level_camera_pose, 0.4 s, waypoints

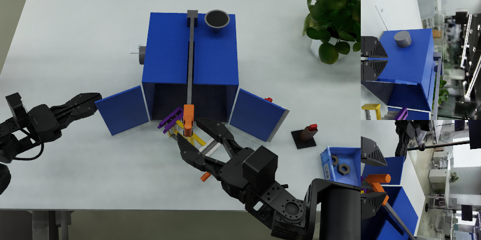R 14 576 272, -64 26 72, 75 0 66, 48. L -239 697 428, 78 18 60, 61 0 -79, 4. Camera 871, -1 89 46, 100 1 0
R503644318436526572575500566048 L440674357578518560561500421004

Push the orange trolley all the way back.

R503643319436525572575500567048 L441675358578518560561500421003
